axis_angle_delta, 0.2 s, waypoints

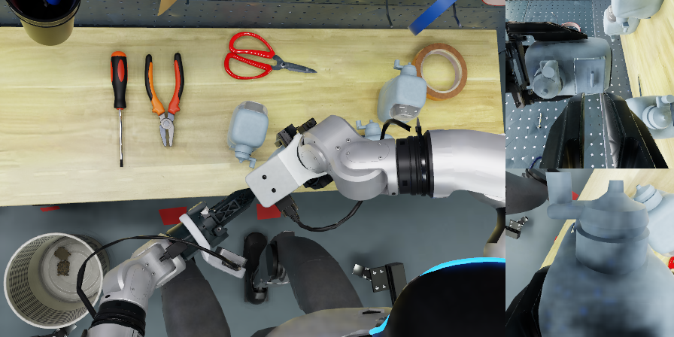R 232 8 154, 0 0 -100, 81 59 -1, 60. L 186 71 140, 59 -81 -1, -1 1 -100, 14. Camera 148 202 876, 10 -18 -98, 0 -98 18

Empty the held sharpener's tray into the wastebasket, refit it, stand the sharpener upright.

right position: 0.0 -0.1 0.1; rotation: -0.40 0.49 0.77 0.2; gripper: 2.0
left position: 0.1 -0.1 0.3; rotation: -0.84 -0.48 0.27 0.7; gripper: 1.6
